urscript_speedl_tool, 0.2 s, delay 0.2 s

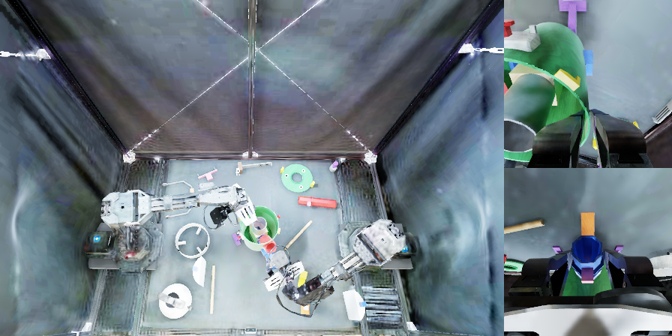R 96 1145 175, -33 72 62, -89 -1 -46, 38. L 5 1018 344, 23 97 12, -48 0 88, 2. Camera 1228, 1 89 45, 100 -1 0

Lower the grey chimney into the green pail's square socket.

speedl(in_tool([-0.031, 0.003, 0.031, 0.00, 0.00, 0.00]), a=5) # right
rq_move(104) # right
speedl(in_tool([0.000, 0.000, 0.000, 0.00, 0.00, 0.00]), a=5) # left
rq_move(255) # left
